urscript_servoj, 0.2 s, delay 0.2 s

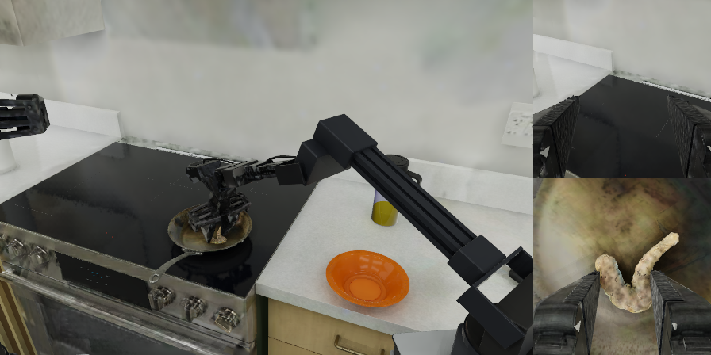R joints 34 68 -44 -1 43 0, 536 57 22, 30 20 -93, 53 -85 -1, 36. L joints 2 -54 67 2 -14 -1, 303 314 443, 100 6 -3, 6 -100 0, 66. Camera -289 3 627, 88 -8 -48, -9 -100 0
servoj([0.5849, 1.1891, -0.7689, -0.0137, 0.7453, 0.0049]) # right
rq_move(115) # right
servoj([0.0297, -0.9382, 1.1718, 0.0401, -0.2363, -0.0112]) # left
rq_move(0) # left

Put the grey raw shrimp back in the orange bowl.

servoj([0.5886, 1.0776, -0.7319, -0.0246, 0.7935, 0.0125]) # right
rq_move(125) # right
